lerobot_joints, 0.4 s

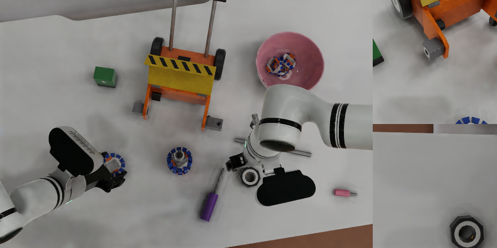R joints 62 89 -159 -81 73 62 -113, 289 -145 50, 0 0 -100, -8 100 0, 58. L joints -36 -77 161 90 -47 -22 -18, 326 143 46, 30 -40 -87, -79 -61 0, 52. Camera 152 9 975, 25 -4 -97, -15 -99 0
{"right_j1.pos": 62.1, "right_j2.pos": 89.5, "right_j3.pos": -158.9, "right_j4.pos": -81.4, "right_j5.pos": 72.9, "right_j6.pos": 61.8, "right_j7.pos": -113.3, "right_grip.pos": 99, "left_j1.pos": -35.9, "left_j2.pos": -77.3, "left_j3.pos": 160.6, "left_j4.pos": 90.5, "left_j5.pos": -47.2, "left_j6.pos": -21.6, "left_j7.pos": -17.9, "left_grip.pos": 89}

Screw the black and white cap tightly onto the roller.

{"right_j1.pos": 62.1, "right_j2.pos": 89.5, "right_j3.pos": -158.9, "right_j4.pos": -81.4, "right_j5.pos": 72.9, "right_j6.pos": 61.8, "right_j7.pos": -113.3, "right_grip.pos": 100, "left_j1.pos": -34.8, "left_j2.pos": -81.4, "left_j3.pos": 149.3, "left_j4.pos": 110.4, "left_j5.pos": -35.7, "left_j6.pos": -47.1, "left_j7.pos": -30.8, "left_grip.pos": 19}
